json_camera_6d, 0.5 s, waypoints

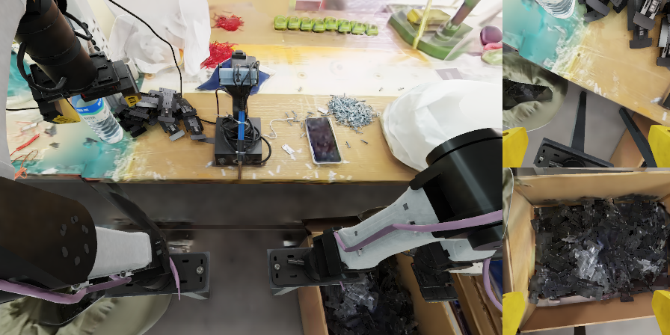R 425 253 582, 38 55 74, 1 80 -60, 89. L -262 -105 413, -15 32 93, 88 -38 27, 83. Camera 1272, 3 -52 -85
{"right": {"position": [0.425, 0.253, 0.582], "rotation": [0.924, -0.234, -0.303, 0.007, 0.802, -0.597], "gripper": 0.089}, "left": {"position": [-0.262, -0.105, 0.413], "rotation": [-0.441, -0.868, 0.227, 0.885, -0.378, 0.273], "gripper": 0.083}}

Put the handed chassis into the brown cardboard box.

{"right": {"position": [0.428, 0.252, 0.582], "rotation": [0.922, -0.247, -0.298, 0.020, 0.800, -0.600], "gripper": 0.090}, "left": {"position": [-0.262, -0.105, 0.413], "rotation": [-0.442, -0.866, 0.234, 0.884, -0.377, 0.275], "gripper": 0.084}}
